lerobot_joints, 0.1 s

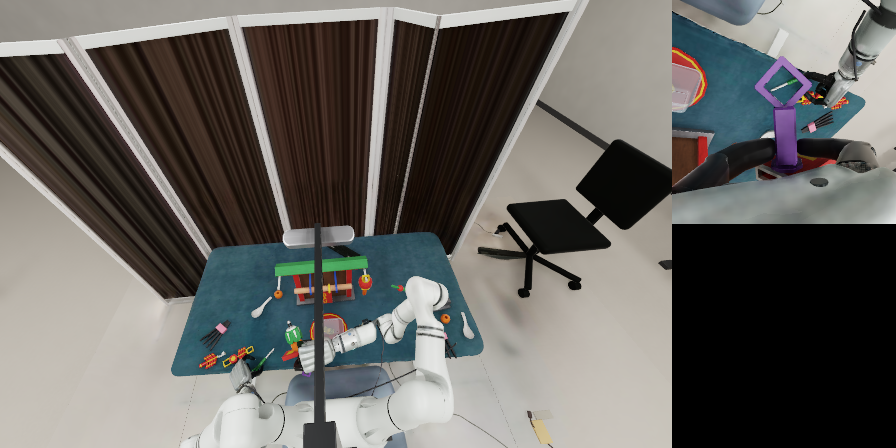R joints 85 -66 -3 -115 -109 59 -41, 180 106 318, 22 49 -84, -52 79 32, 15, tips 3 106 104, -9 120 135, -14 82 80, -29 82 69, -48 84 66. L joints 9 -107 -11 -92 63 88 18, 256 336 41, 60 -50 -63, 65 76 2, 45, tips -3 91 118, 13 128 139, 14 82 76, 29 81 63, 47 85 58. Camera -106 -20 1255, 69 -2 -73, -7 -100 -4
{"right_j1.pos": 85.3, "right_j2.pos": -66.5, "right_j3.pos": -2.8, "right_j4.pos": -114.7, "right_j5.pos": -108.9, "right_j6.pos": 59.4, "right_j7.pos": -41.0, "right_grip.pos": 16, "right_thumb_x.pos": 2.6, "right_thumb_y.pos": 106.2, "right_thumb_z.pos": 104.2, "right_index_x.pos": -9.3, "right_index_y.pos": 120.3, "right_index_z.pos": 135.5, "right_middle_x.pos": -13.6, "right_middle_y.pos": 82.2, "right_middle_z.pos": 79.8, "right_ring_x.pos": -29.1, "right_ring_y.pos": 81.9, "right_ring_z.pos": 68.7, "right_little_x.pos": -48.3, "right_little_y.pos": 84.2, "right_little_z.pos": 66.1, "left_j1.pos": 8.7, "left_j2.pos": -106.7, "left_j3.pos": -10.9, "left_j4.pos": -91.8, "left_j5.pos": 63.0, "left_j6.pos": 87.9, "left_j7.pos": 18.2, "left_grip.pos": 47, "left_thumb_x.pos": -3.2, "left_thumb_y.pos": 91.4, "left_thumb_z.pos": 118.0, "left_index_x.pos": 13.3, "left_index_y.pos": 128.4, "left_index_z.pos": 139.1, "left_middle_x.pos": 13.9, "left_middle_y.pos": 82.4, "left_middle_z.pos": 75.7, "left_ring_x.pos": 28.8, "left_ring_y.pos": 81.4, "left_ring_z.pos": 63.5, "left_little_x.pos": 46.8, "left_little_y.pos": 85.2, "left_little_z.pos": 58.1}

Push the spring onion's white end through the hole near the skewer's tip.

{"right_j1.pos": 85.3, "right_j2.pos": -66.5, "right_j3.pos": -2.8, "right_j4.pos": -114.7, "right_j5.pos": -108.9, "right_j6.pos": 59.4, "right_j7.pos": -41.0, "right_grip.pos": 0, "right_thumb_x.pos": 2.5, "right_thumb_y.pos": 105.9, "right_thumb_z.pos": 104.9, "right_index_x.pos": -9.2, "right_index_y.pos": 119.6, "right_index_z.pos": 135.2, "right_middle_x.pos": -13.6, "right_middle_y.pos": 82.2, "right_middle_z.pos": 79.8, "right_ring_x.pos": -29.1, "right_ring_y.pos": 81.9, "right_ring_z.pos": 68.7, "right_little_x.pos": -48.3, "right_little_y.pos": 84.2, "right_little_z.pos": 66.1, "left_j1.pos": 7.5, "left_j2.pos": -110.1, "left_j3.pos": -11.5, "left_j4.pos": -86.3, "left_j5.pos": 62.8, "left_j6.pos": 87.1, "left_j7.pos": 16.9, "left_grip.pos": 24, "left_thumb_x.pos": -4.8, "left_thumb_y.pos": 97.9, "left_thumb_z.pos": 109.6, "left_index_x.pos": 13.6, "left_index_y.pos": 116.9, "left_index_z.pos": 136.2, "left_middle_x.pos": 13.9, "left_middle_y.pos": 82.4, "left_middle_z.pos": 75.6, "left_ring_x.pos": 28.8, "left_ring_y.pos": 81.4, "left_ring_z.pos": 63.5, "left_little_x.pos": 46.8, "left_little_y.pos": 85.2, "left_little_z.pos": 58.1}
